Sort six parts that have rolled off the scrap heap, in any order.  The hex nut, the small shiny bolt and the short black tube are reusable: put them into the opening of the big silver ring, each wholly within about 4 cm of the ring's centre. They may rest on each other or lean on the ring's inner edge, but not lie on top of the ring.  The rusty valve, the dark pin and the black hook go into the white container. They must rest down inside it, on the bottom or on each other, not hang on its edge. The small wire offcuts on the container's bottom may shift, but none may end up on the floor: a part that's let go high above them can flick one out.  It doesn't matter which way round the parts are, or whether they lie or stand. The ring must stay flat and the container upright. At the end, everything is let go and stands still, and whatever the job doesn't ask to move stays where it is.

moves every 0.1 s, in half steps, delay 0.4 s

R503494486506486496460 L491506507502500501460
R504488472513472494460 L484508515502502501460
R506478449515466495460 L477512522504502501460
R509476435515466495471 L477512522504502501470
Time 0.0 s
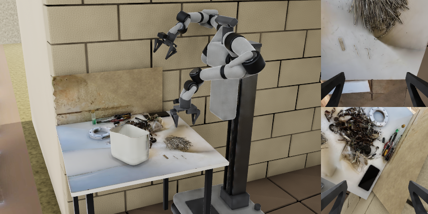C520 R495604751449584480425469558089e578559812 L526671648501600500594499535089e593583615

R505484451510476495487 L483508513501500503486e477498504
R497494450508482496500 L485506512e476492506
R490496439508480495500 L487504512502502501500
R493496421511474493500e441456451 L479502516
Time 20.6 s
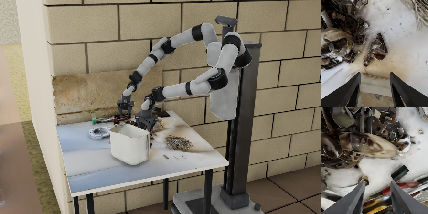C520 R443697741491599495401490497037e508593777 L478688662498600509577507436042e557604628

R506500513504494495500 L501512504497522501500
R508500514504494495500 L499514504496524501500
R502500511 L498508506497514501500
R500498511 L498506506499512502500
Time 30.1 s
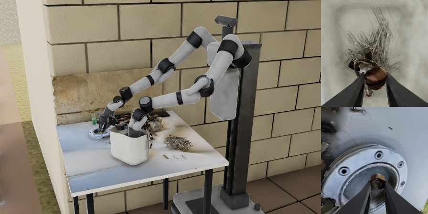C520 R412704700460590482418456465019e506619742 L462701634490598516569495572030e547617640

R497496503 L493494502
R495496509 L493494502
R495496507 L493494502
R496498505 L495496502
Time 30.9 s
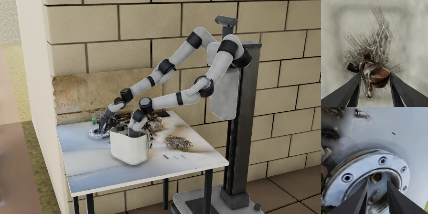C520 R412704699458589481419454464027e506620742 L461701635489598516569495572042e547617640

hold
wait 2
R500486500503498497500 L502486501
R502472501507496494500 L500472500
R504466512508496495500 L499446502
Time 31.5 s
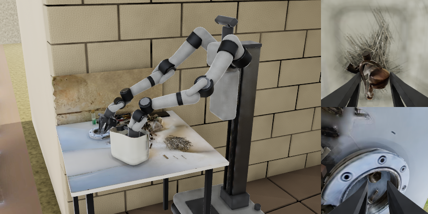C520 R412704699458589481419454464027e506620742 L461701635489598517569495572042e547617640

R501470532508498495500 L505430491
R497484537505500498500 L506448489
R500492534505500498500 L506448489
R507494528505498498500 L510442495
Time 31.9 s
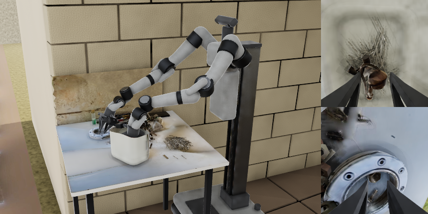C520 R414700697462591482419458460027e505617744 L460696637488598518569496572042e547615639

R509492527506498496500 L510430497
R502492524 L501442492
R503494527503500497500 L509446499
R508496524504498495500 L521442508
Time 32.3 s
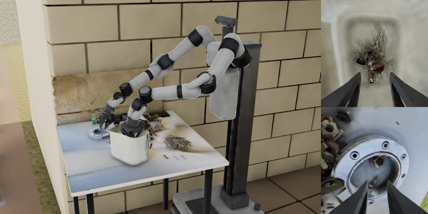C520 R415699703464592485419461457027e504613748 L460685636488598518569495572042e549610635

R510496531506498496500 L522434510
R504496525 L510444502
R506498525504500495500 L524470522497500497485
R509496527507498494500 L545488546499500496485
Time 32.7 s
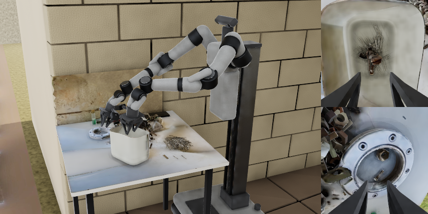C520 R416697708466593488419464454027e504611753 L461671638488598518570495572042e550603632

R511496529506498496500 L550492556499502496491
R511496529506498496500 L544514544
R510498531506498496500 L545542540499502497500
R510498531506498496500 L549560546501504496500
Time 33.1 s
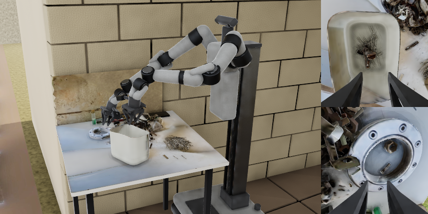C520 R417697712468594491418467452027e504610757 L464663643488598517570496571026e553600630

R507498522 L541548532500502494500
R508498524504498495500 L535548526499512496500
R512498530507498494500 L534554529498524499500
R511498528506498496500 L533552533498526499500
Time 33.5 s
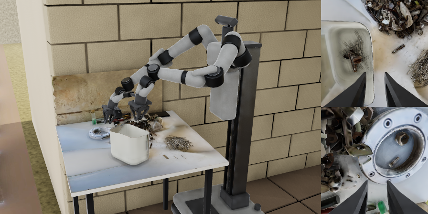C520 R419696717470595494419471449027e504608761 L471668654487598517572497569026e556603627

R511500534506496496524 L533556525497528497500
R516500538507496494524 L527552520496534499500
R517500547509496493515 L527554520496538499500
R515498546509496493500 L527552514498538499500
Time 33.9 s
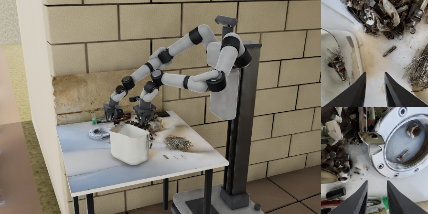C520 R421696722472596497419475447031e504606764 L476677660490598519581497558026e558607627

R515498540509496493500 L523544506496538499500
R515500535509496493500 L525540503497538497500
R513502528507494492500 L520536503497538497500
R512502526507494492500 L515530501496538499500
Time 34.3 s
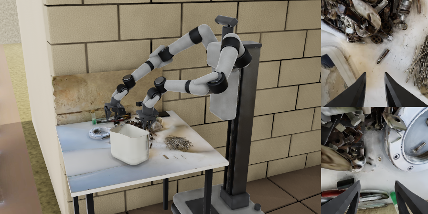C520 R424696730476597502420481443050e505604768 L478685666493598520594500534026e559608627

R509500527509496493500 L516528497496538499500
R509502529511496493500 L515524501496538499500
R504502525508498496500 L510514497496522499500
R503502522508498496500 L510514497496514499500
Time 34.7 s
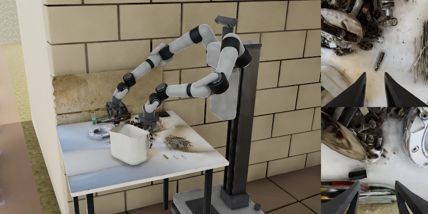C520 R427696734480598506422488439050e505602770 L481691667498598520600500508026e560609627

R504502523508498496500 L509512505498516499500
R504502523508498496500 L509516503499516497500
R503500514 L508512501499508497500
R502500518505498498500 L508512501
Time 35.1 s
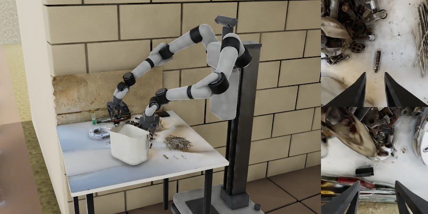C520 R428696736483598509423492437050e505602770 L482694667500598519600501494026e560609627

R501500520506498496500 L508514501
R503502522506498496500 L508516503
R503502520506500496500 L510518502
R502500511 L509514503
